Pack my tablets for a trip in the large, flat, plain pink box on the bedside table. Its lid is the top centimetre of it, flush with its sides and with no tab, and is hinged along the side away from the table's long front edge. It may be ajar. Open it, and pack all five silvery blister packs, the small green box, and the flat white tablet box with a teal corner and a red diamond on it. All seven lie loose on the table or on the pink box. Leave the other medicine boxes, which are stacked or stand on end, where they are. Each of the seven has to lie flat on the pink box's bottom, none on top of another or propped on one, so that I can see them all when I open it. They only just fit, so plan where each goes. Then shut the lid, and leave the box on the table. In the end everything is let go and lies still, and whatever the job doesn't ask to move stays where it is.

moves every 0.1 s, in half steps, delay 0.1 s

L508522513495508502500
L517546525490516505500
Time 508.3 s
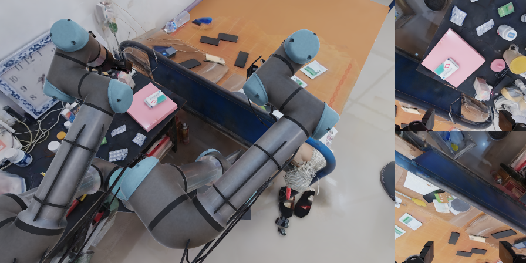C562 R562659388503587549400501504087 L422662397501588548400498506088

L531590549478532509500
L543628570470546513500
L553658585463556514500
L560676595460562518500
L563684599458566517500
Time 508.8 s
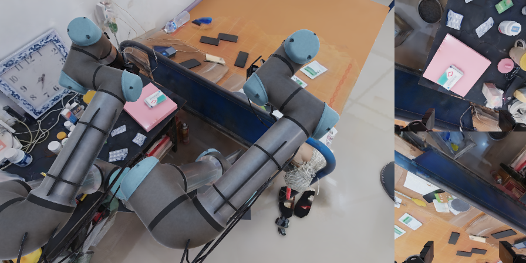C562 R562659388503587549400501504087 L427675405504593537403495524088

L562688601455566518500
L564688601455568518500
L564688601456568516500
L557666590461560514500
L549644577466552513500
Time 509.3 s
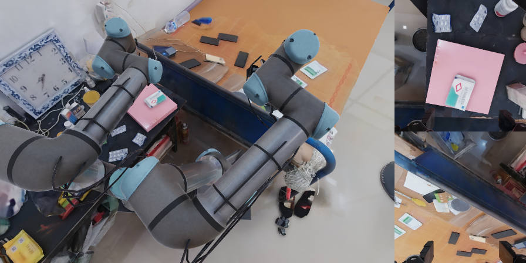C562 R562659388503587549400501504087 L437706421503599510419496559088

L534600554476536508500
L522564533485522505500
L513534517492512504500
L507516509497506501500
L504508506
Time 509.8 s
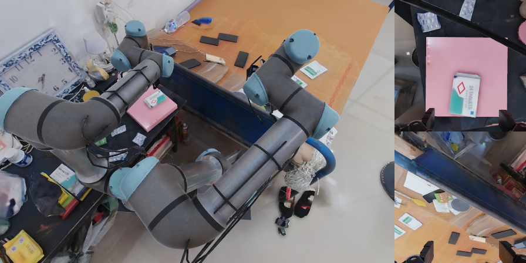C562 R562659388503587548400501504087 L441718427500600500429500571088

L503504503
hold
hold
hold
hold
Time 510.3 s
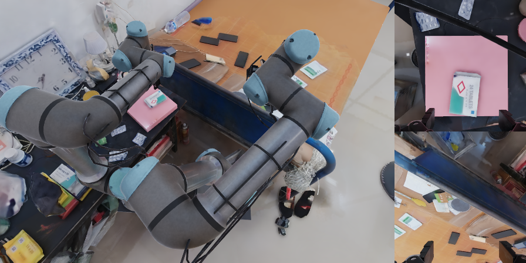C562 R562659388503587548400501504087 L442719428500600500430500571088

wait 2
L501520503500502500500
L504544506500504500500
L508590513498510499500
L512632519498516499500
L514638520498516499500
L515632518498516499500
L511596512500512500500
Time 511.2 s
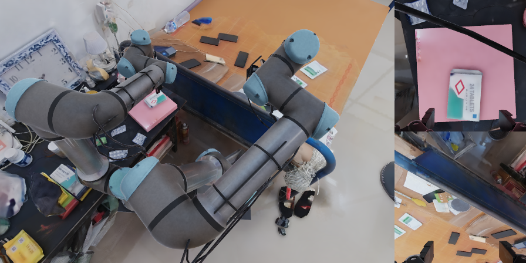C562 R562659388503587548400501504087 L443732430500600500434500575088

L506562506500508500500
L504534501
L502518501
L500510500
L500506500
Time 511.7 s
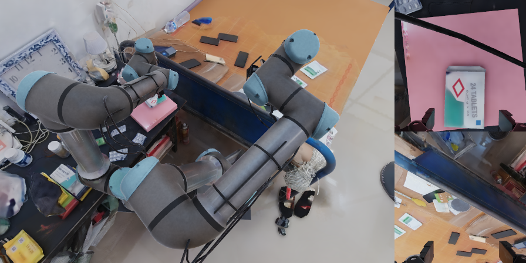C562 R562659388503587548400501504087 L444741432500600500437500577088

hold
hold
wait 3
L501510498
L501522498
L501548498
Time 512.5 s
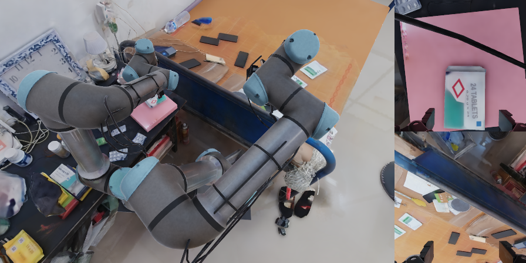C562 R562659388503587548400501504087 L444742432500600500437500578088

L500570500
L500574500
L500570500
L500554500
L500540500
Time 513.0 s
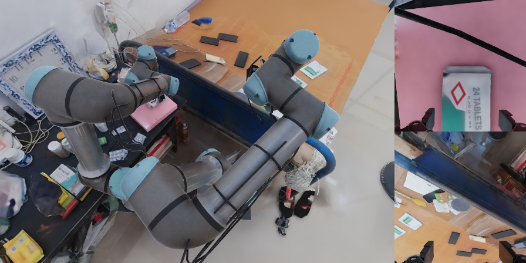C562 R562659388503587548400501504087 L444752431500600500437500578088

L500526500
L500516500
L500508500
hold
hold
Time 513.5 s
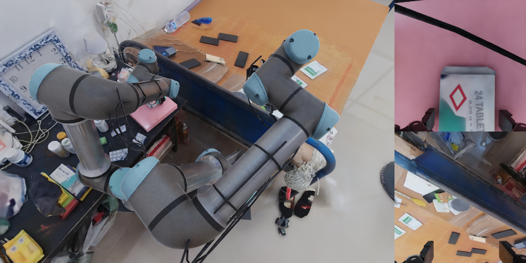C562 R562659388503587549400501504087 L444755431500600500437500578088

hold
hold
L500498500499500502460
L500496500499500502460
L500496500499500502460
L500494500
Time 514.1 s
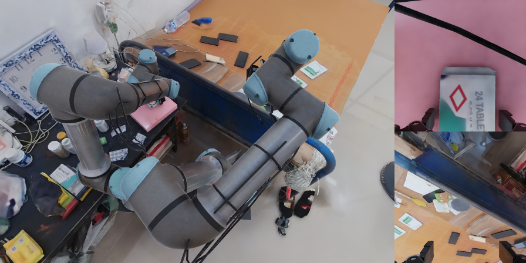C562 R562659388503587549400501504087 L444755431500600500437500578076

L501494503500500500460
L501494503501500498460
L501494503501500498460
L501494503501500498460
L499494502
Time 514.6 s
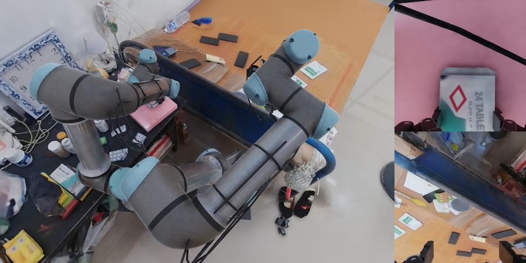C562 R562659388503587549400501504087 L444755431500600500437500578069

L499496502
hold
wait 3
L499474497
L497448497
L460440482500498500490
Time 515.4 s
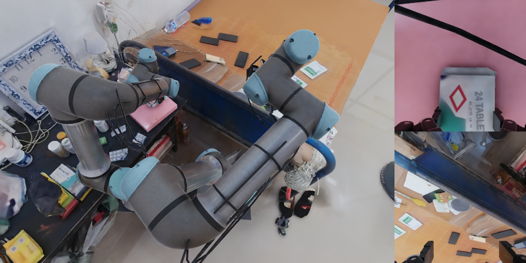C562 R562659388503587549400501504087 L444754431500600500437500578069

L424440464500494500490
L378462444500492500490
L343484427499488502490
L322502416499488502490
L309512411499486502490
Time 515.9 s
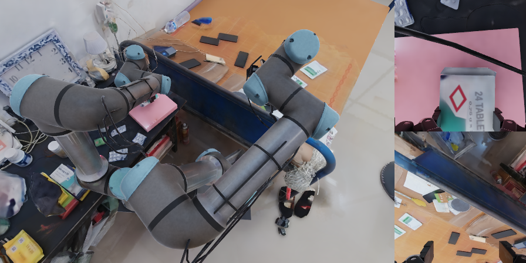C562 R562659388503587549400501504087 L431746426500600500435500576069

L302516406500486500490
L298520405500486500490
L322518416500488500490
L346518426500488500490
L393512447500492500490
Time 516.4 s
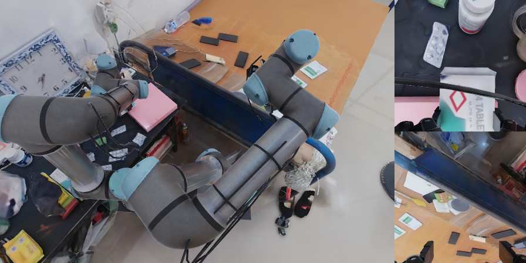C562 R562659388503587548400501504087 L402748413500600500429500571069

L434508466
L465506479
L482504490
L492504493
L497502497
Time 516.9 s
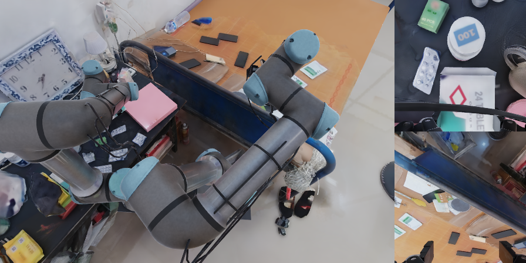C562 R562659388503587549400501504087 L391749408500600500427500569069

hold
hold
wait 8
L496508499
L495518496
L493544495
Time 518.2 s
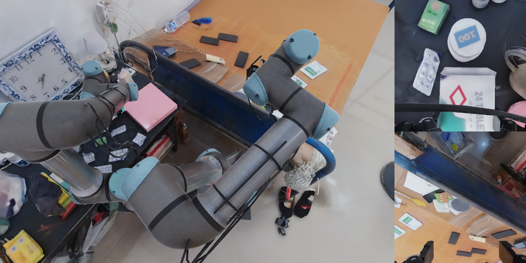C562 R562659388503587548400501504087 L391750408500600500427500569069

L492568493
L494576494
L496578494
L498564495
L498550495
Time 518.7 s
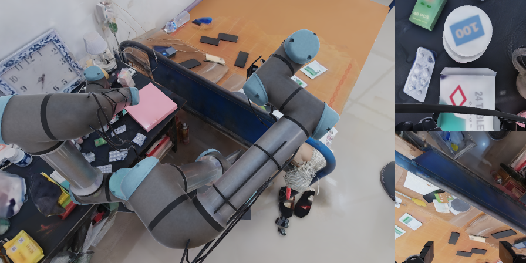C562 R562659388503587548400501504087 L391758407500600500427500569069

L499534496
L499522496
L499512496
L499508497
L499504497
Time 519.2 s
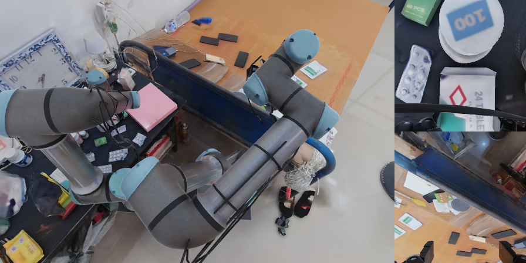C562 R562659388503587548400501504087 L391763407500600500427500569069

L499504497
hold
hold
hold
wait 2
L500498500500500500514
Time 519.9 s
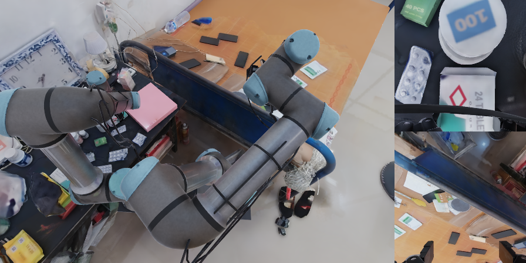C562 R562659388503587548400501504087 L390764407500600500427500569069

L500498500500500500512
L500498500500500500512
L500498500500500500512
L501498503500500500512
hold
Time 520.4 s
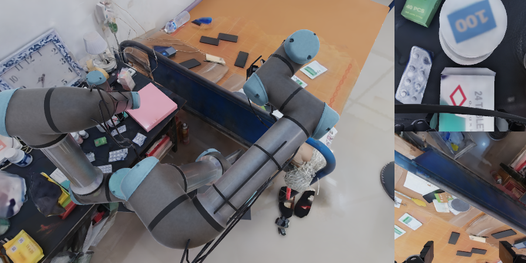C562 R562659388503587548400501504087 L390764406500600500427500569081

hold
hold
hold
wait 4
R479518499495510507460 L499476497
R458534500490520516460 L499450497
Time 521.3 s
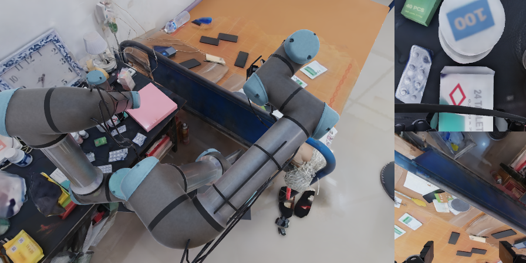C562 R562659388503587548400501504087 L391763407500600500427500569081

R418568498481540529460 L498400499
R384596497472556543490 L500358500
R357618496465568551460 L504348514500498500507
R343632495461576556460 L510350525500498500507
R332638496458580559460 L513384534500470500507
